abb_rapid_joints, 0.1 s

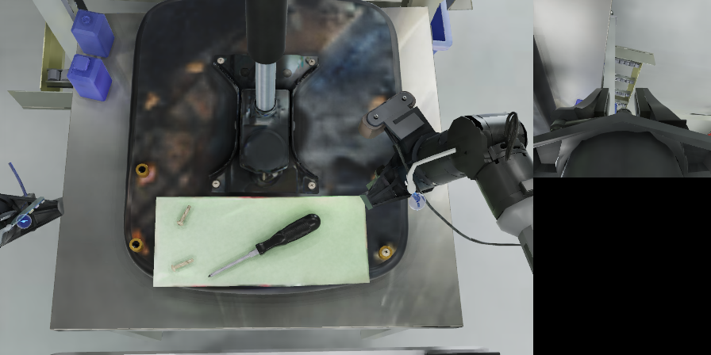R joints 15 84 -65 16 66 -25, 276 -167 111, 11 28 -95, -56 81 18, 23. L joints 9 59 -46 1 52 -1, 243 338 130, 48 9 -87, -18 98 0, 24. Camera 27 3 919, 30 0 -95, -2 -100 0
T_ROB_R: MoveAbsJ [15.5,84.2,-65.2,16.3,66.2,-24.6], vmax, fine, tool0;
T_ROB_R: g_MoveTo 23.2;
T_ROB_L: MoveAbsJ [9.2,59.0,-45.9,1.2,52.5,-1.3], vmax, fine, tool0;
T_ROB_L: g_MoveTo 24.1;

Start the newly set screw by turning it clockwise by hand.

T_ROB_R: MoveAbsJ [18.8,84.2,-67.1,9.2,63.6,-29.9], vmax, fine, tool0;
T_ROB_R: g_MoveTo 24.5;
T_ROB_L: g_MoveTo 24.5;
